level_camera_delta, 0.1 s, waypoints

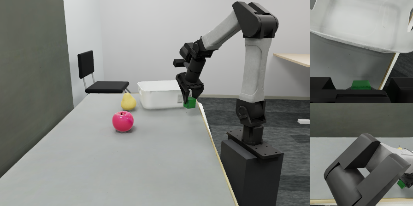R 150 323 1091, -21 87 44, 91 0 42, 37. Camera 393, 0 29 96, 100 0 0

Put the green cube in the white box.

R501502498499500499491
